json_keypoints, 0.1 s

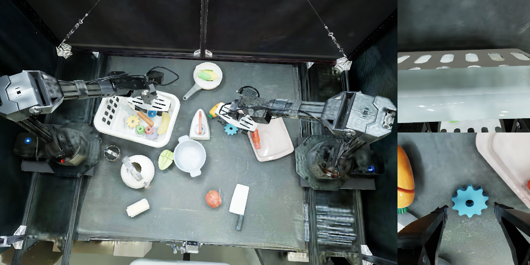R 118 -129 27, 0 0 -100, -42 -91 0, 59. L 159 184 31, 0 2 -100, -20 -98 -1, 44. Camera -164 -11 962, 26 1 -97, 5 -100 0
{"right": {"points": [118.0, -129.3, 146.9, 134.3, -92.8, 27.0, 100.8, -164.9, 26.8]}, "left": {"points": [159.3, 181.6, 151.2, 152.7, 152.1, 30.7, 165.2, 214.9, 31.7]}}

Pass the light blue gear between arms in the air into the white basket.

{"right": {"points": [118.6, -129.2, 145.2, 135.0, -93.0, 25.1, 101.3, -165.4, 25.3]}, "left": {"points": [160.0, 182.8, 153.1, 153.5, 153.3, 32.6, 165.8, 216.6, 33.7]}}
